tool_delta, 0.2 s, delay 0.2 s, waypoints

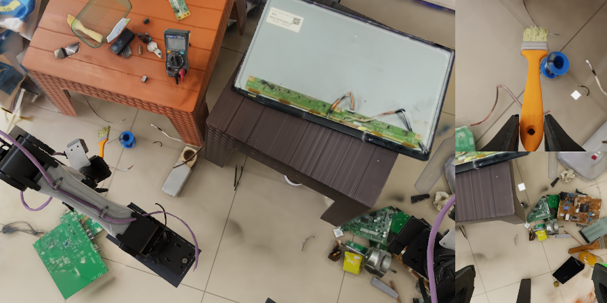R 348 745 29, 25 89 37, 82 1 -57, 90. L -378 1206 281, -2 81 59, 87 -28 41, 19. Camera 1021, 0 97 25, 100 0 0

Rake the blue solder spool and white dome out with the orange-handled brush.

R500500500 L550462514549491479496
